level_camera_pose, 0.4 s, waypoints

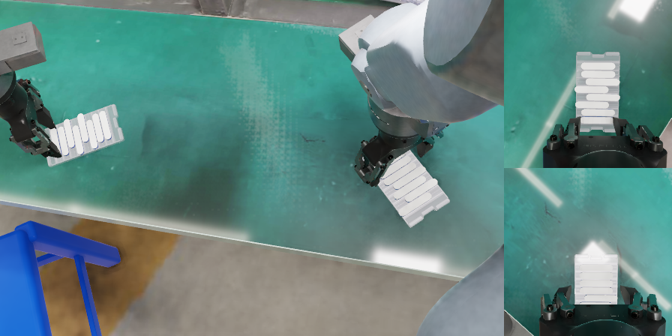R 48 842 319, -1 100 0, 86 1 52, 70. L -450 844 399, 0 100 0, 29 0 -96, 48. Camera 861, -16 92 36, 98 17 0
R512711330499600500586501552070 L387711350500600500529500404048

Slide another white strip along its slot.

R514711327500600499585501552071 L387711350500600500529500404044
